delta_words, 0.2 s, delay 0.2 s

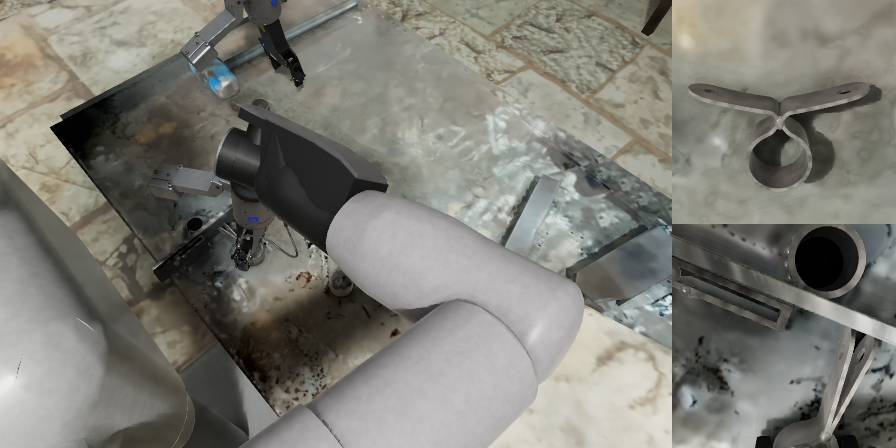R -137 670 341, -16 99 6, 35 0 94, 37. L -96 624 706, 16 98 13, -64 0 77, 59. Camera 689, 0 86 50, 100 0 0

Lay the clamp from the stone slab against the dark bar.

R left 4 down 2 away 3 tipaway 0 close 3 L right 0 open 1
